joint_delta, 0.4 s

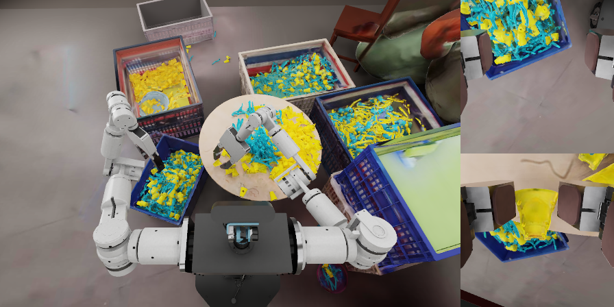R joints 163 -115 60 33 -139 91 90, 516 101 51, -2 39 -92, -78 -58 -23, 38. L joints -149 -74 114 -106 -70 148 -23, 438 430 221, -9 -2 -100, -67 -74 8, 102. Camera -102 27 1354, 46 1 -89, 0 -100 -1

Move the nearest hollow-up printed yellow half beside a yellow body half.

R516498412427591405716499
